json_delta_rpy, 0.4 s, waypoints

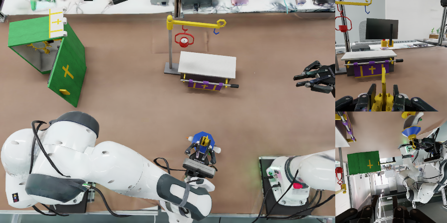R 306 -445 371, -10 97 -21, -99 -7 14, 24. L 120 -120 165, 91 -36 -21, -37 -93 0, 30. Camera -38 26 1051, 32 2 -95, 0 -100 -2

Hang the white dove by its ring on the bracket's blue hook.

{"right": {"position": {"x": 0.1, "y": 0.0, "z": 0.2}}, "left": {"position": {"x": -1.6, "y": 1.2, "z": 1.4}, "rotation": {"roll": 0.0, "pitch": -0.2, "yaw": 0.0}}}
